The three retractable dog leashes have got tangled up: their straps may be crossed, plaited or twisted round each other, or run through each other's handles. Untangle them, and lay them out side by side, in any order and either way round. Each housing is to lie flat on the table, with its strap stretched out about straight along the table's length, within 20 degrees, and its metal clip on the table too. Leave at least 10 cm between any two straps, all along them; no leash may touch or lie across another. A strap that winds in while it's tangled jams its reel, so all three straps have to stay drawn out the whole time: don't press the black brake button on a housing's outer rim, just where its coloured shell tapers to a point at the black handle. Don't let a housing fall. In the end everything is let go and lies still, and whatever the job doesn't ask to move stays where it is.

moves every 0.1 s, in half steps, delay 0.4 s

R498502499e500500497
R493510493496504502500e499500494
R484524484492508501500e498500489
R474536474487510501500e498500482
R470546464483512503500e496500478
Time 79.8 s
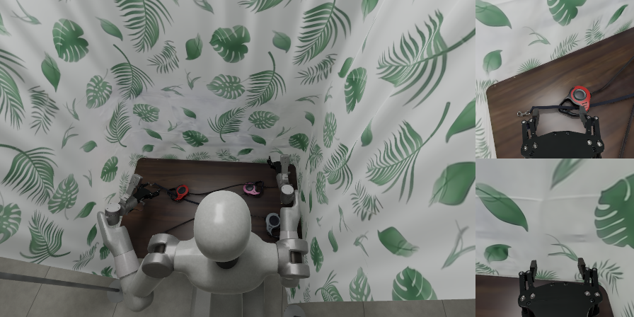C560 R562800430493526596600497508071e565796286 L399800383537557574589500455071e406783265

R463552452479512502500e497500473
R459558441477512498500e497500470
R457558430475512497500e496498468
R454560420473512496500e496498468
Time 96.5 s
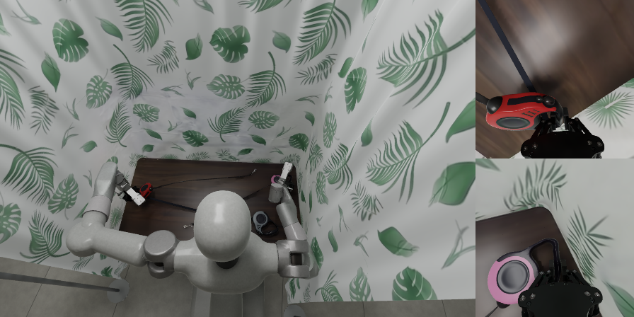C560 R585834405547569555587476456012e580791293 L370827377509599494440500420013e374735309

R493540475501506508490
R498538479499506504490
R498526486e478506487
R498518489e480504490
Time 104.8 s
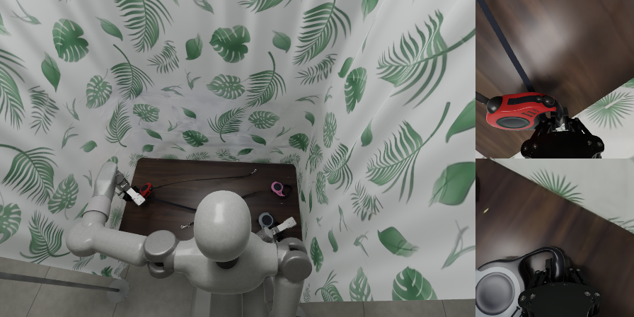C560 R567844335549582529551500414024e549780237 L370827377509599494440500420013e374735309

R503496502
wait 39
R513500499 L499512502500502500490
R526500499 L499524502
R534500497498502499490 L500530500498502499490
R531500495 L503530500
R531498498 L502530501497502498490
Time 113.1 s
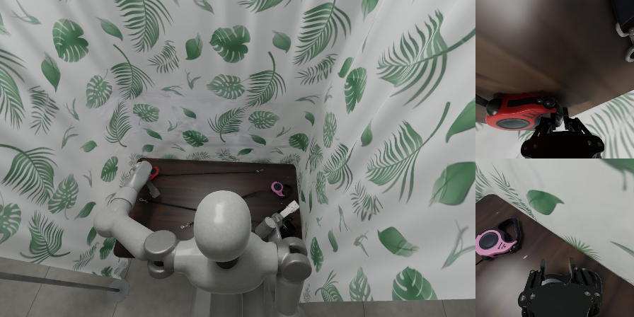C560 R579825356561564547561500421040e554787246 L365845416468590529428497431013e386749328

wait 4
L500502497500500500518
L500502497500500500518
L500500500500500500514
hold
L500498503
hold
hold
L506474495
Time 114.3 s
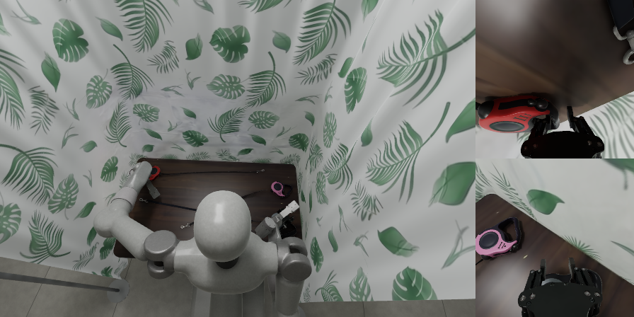C560 R579825356561564547561500421040e554787246 L365845416468591528428496431029e386749327

L515450486
L518438481501498498500
L522440476500496497500
L522466462495484489500
L523490450494472481500
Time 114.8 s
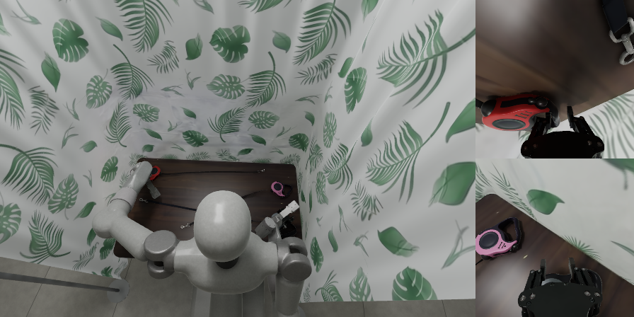C560 R579825356561564547561500421040e554787246 L367843414468591528428496431029e385748326

L523506437491464479500
L524510429489460477500
L527512428489458475500
L524512429489458475500
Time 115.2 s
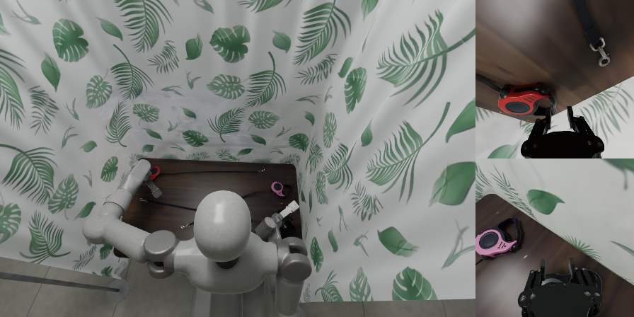C560 R579825356561564547561500421040e554787246 L372834408472593523434499425029e380743320

L522510432489462477500
L519510435488466479500
L513508450492474484500
L507506466494482491500
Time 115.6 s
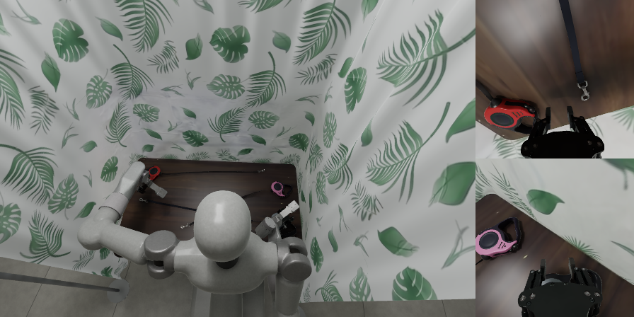C560 R579825356561564547561500421040e554787246 L379837392488599508463503407029e377742314

L502502484498492496500
L499500494
hold
hold
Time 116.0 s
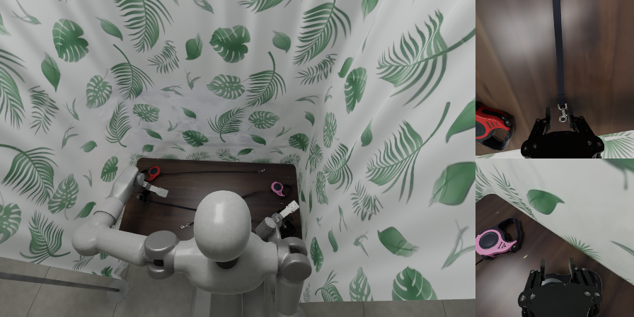C560 R579825356561564547561500421040e554787246 L383838381500600500483500402029e375741310

hold
hold
L500520503500498500500
L501542506500494500500
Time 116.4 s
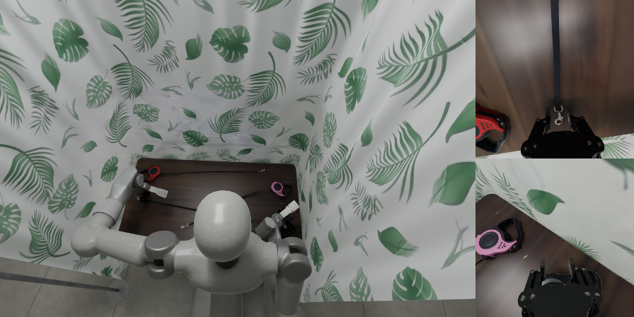C560 R579825356561564547561500421040e554787246 L383838381500600500483500401029e375741310

L502548501
L500540497
L498522496498500499471
L500510497498500499471
L498502499500500500482
L500502500499500502491
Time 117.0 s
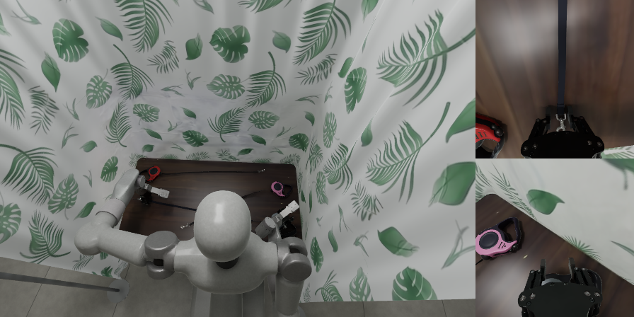C560 R579825356561564547561500421040e554787246 L383846382500600501486501401029e376743311

hold
hold
hold
hold
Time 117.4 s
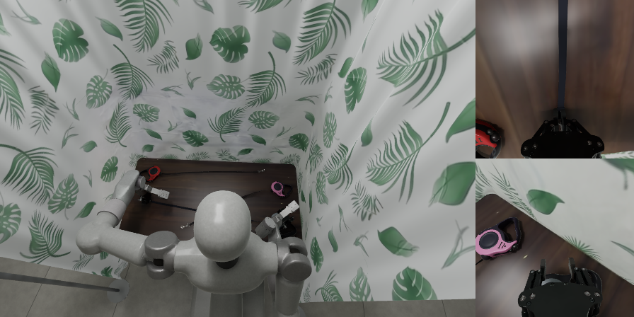C560 R579825356561564547561500421040e554787246 L383847382501600500486500401002e377744312

hold
hold
hold
hold
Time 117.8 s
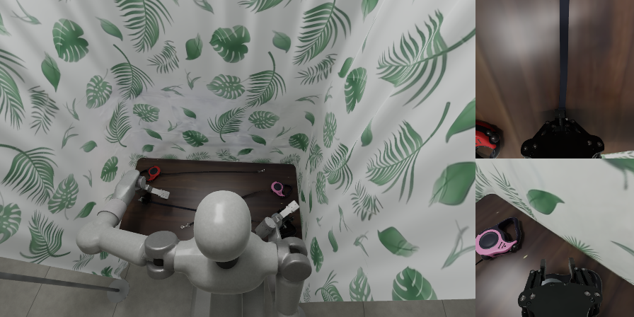C560 R579825356561564547561500421040e554787246 L383847381500600500486500401000e377745312

L500500500500500500526
L500500500500500500526
L500500500500500500520
L500504493500500500506
L500506490
L500506490
L500506490
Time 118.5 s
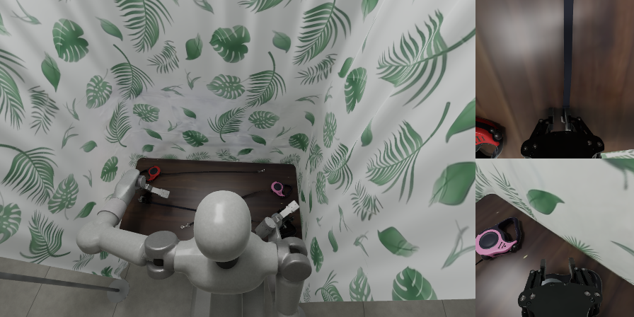C560 R579825356561564547561500421040e554787246 L383846383500600501486501401023e377744312

L500506493
L501510488
L499514484
L499514484497500500475
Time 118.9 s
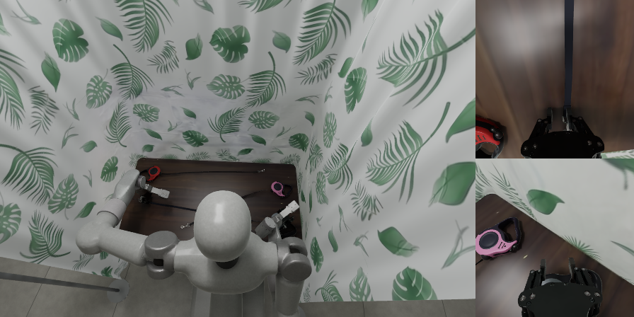C560 R579825356561564547561500421040e554787246 L383846383500600501486501401024e377744312

L500514486497502500475
L500512486497502500486
L501502496
L501502496
L501502496
L502502497
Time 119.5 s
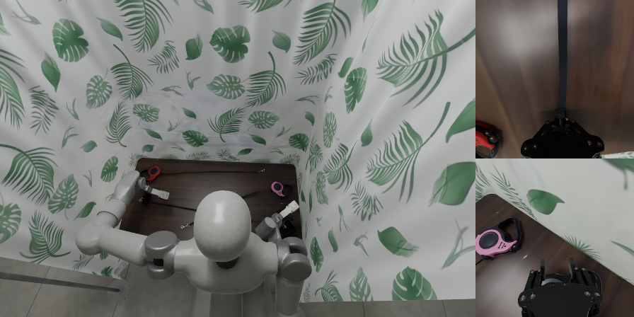C560 R579825356561564547561500421040e554787246 L382847381500600500486500401000e377744312

L502502497
L501502496
L501502496
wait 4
L501492498
L501480496
L500476497500498500530
L498476503501498498530
L500484507503500500523
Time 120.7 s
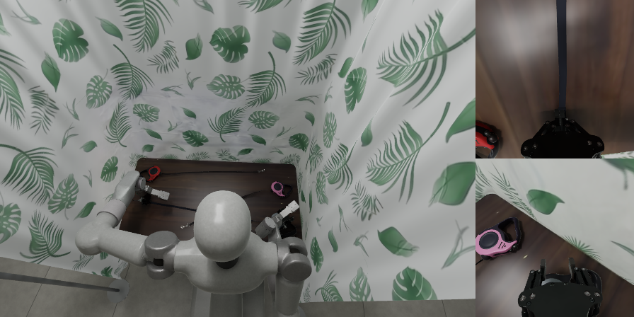C560 R579825356561564547561500421040e554787246 L383847380500600500485500401000e376744311

L499490512503500500506
L500492510
L500492510
L500494510
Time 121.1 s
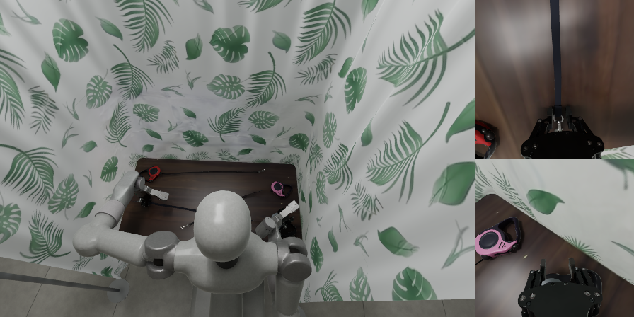C560 R579825356561564547561500421040e554787246 L383845378500600498486498401026e376743310

L500494510
L500496507
L499496504
hold
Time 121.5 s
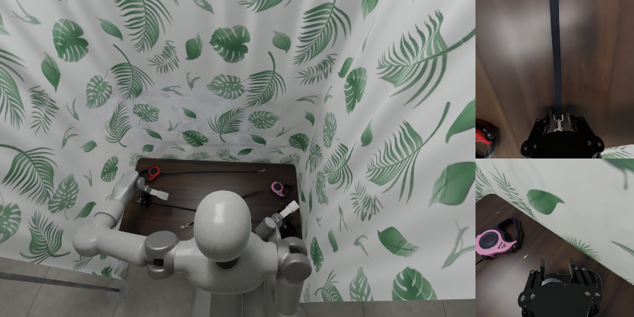C560 R579825356561564547561500421040e554787246 L383844378500600499486499401029e376742310

hold
hold
hold
L500506500
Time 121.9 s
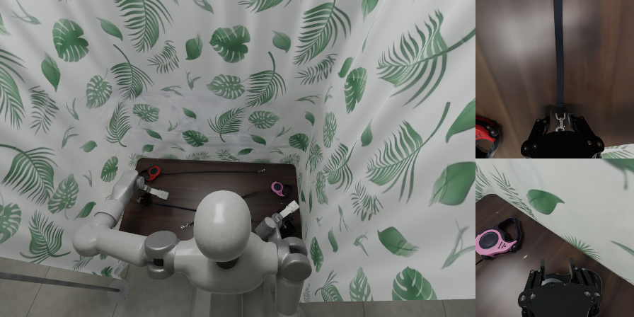C560 R579825356561564547561500421040e554787246 L382844379501600499486499401029e376742310

L500514497
L500518497
L499520494
L499520494
L499520494
L499514494
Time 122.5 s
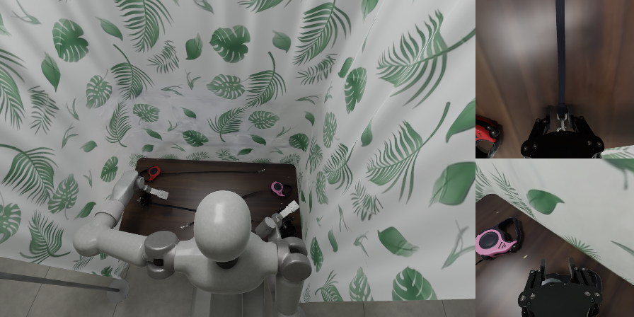C560 R579825356561564547561500421040e554787246 L382845380501600500486500401029e376743310

L499512494
L500512493499500502471
L500510493499500502471
L501508491497500500483
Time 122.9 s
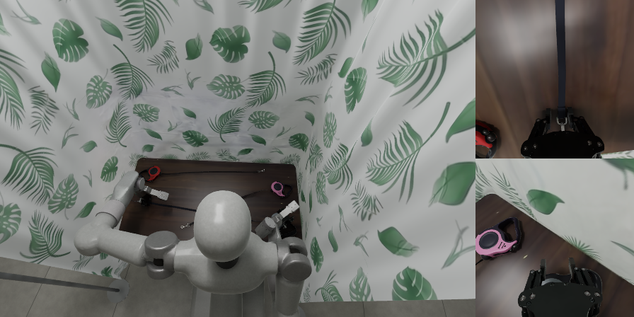C560 R579825356561564547561500421040e554787246 L382847380501600500486500401028e376744311

L500506493497500500490
L500506493497500500490
L500506493499502502490
L500506493
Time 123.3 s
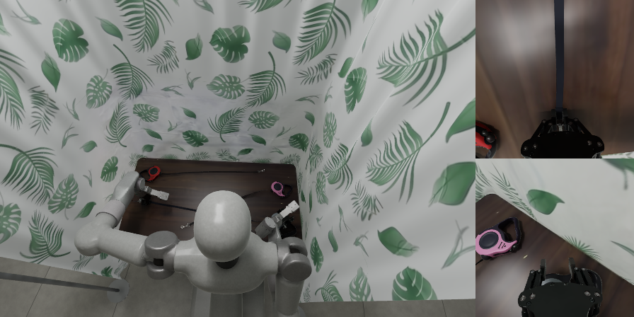C560 R579825356561564547561500421040e554787246 L382848380501600500486501401010e376744311

L500506493
L500506493
L500506493
L500506493
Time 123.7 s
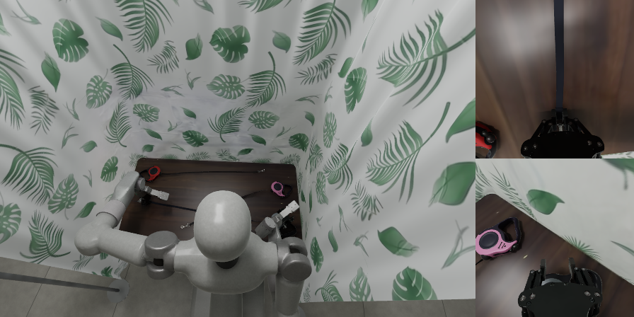C560 R579825356561564547561500421040e554787246 L382848380500600500486500401010e376744311

L500506493
L500506493
L500506493
L500506493
L500506493
L500506493
L500506493
L500506493
L501474488
L501442481
L498420469501496498490
L498416454503492500490
L492448425502490501490
L493480407502486501490
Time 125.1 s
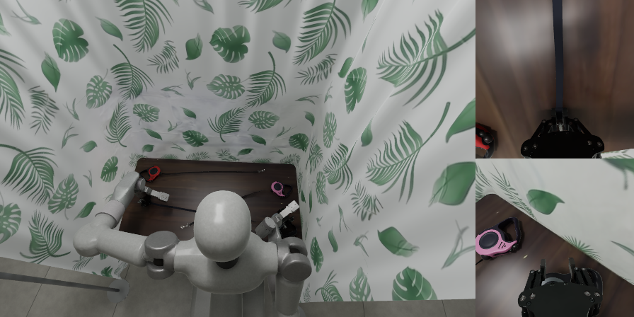C560 R579825356561564547561500421040e554787246 L383845377500600499485499401010e375742308

L493500392499484502490
L495504390499484502490
L494508395499484502490
L493512397497486500490
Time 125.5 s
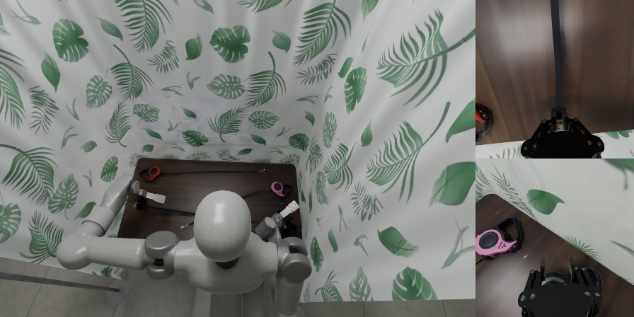C560 R579825356561564547561500421040e554787246 L383832366501600500492500400010e371730297

L494520419497490500490
L495528442499492502490
L497536463
L495542472e497504518
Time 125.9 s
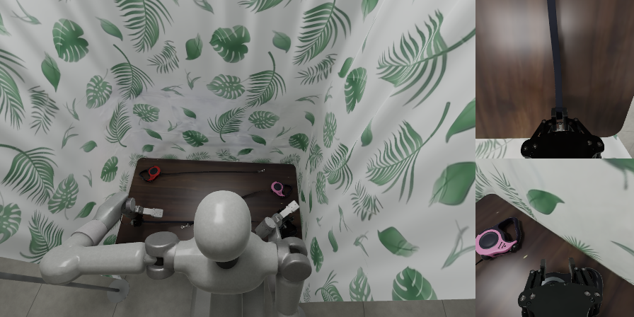C560 R579825356561564547561500421040e554787246 L382834342501600500505500400010e371718285

L497544480500498500490e497512522
L498542482
L497524490500498500518
L498508496500500500518
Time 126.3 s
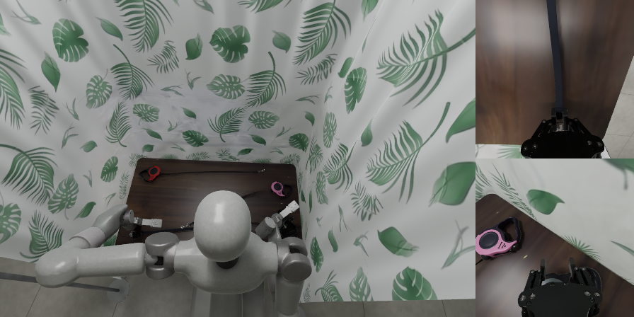C560 R579825356561564547561500421040e554787246 L381840334500600500509500400010e371715283

L498500503500500500515
hold
L499500504
L499500504
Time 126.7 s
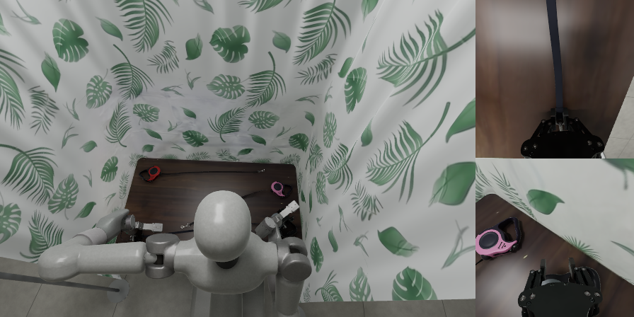C560 R579825356561564547561500421040e554787246 L381847331501600499510499401018e371717286

L499500504
L498500506
L498500506
L499500504
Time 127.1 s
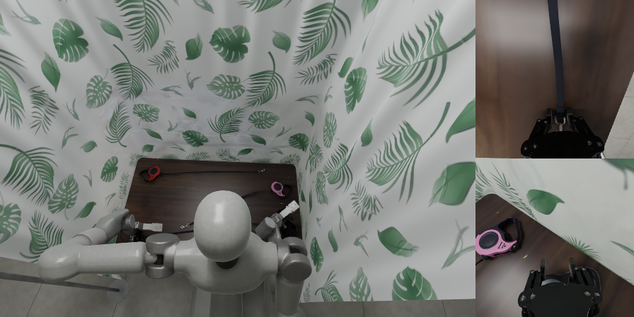C560 R579825356561564547561500421040e554787246 L381847330501600499510499401026e371716285

L499500504
L498500506
L498500506
L499500504
L499500504
L498500506
L498500506
L499500504
L499500504
L498500506
L503472507
L507444507
L548446522503496495500
L587462533504492491500
L614482537505494486500
L620496539506494485500
L624500539506492485500
L623500538505492486500
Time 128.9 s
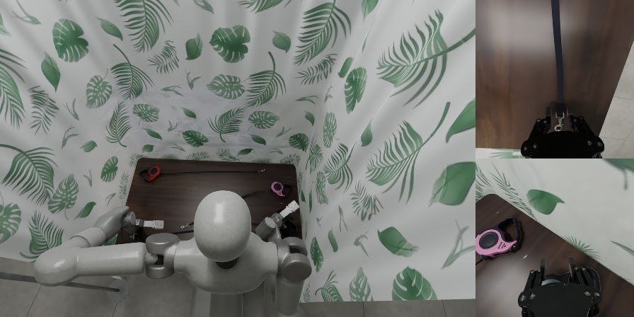C560 R579825356561564547561500421040e554787246 L387839332503600499513499401027e371713283

L623498538506492485500
L623498538506492485500
L616498536505492486500
L615498535505494486500
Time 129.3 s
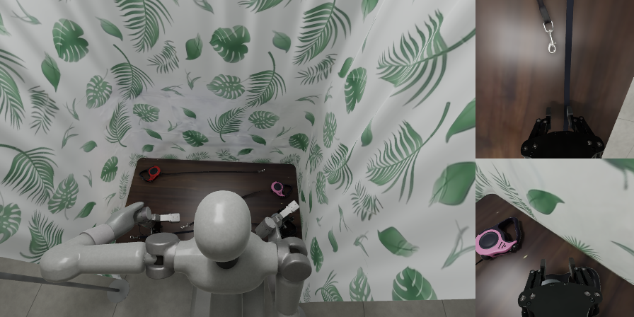C560 R579825356561564547561500421040e554787246 L411838338513599502520499402027e370720288

L586498527504496488500
L562498520504498491500
L527498514e505526503
L510498507e502516497
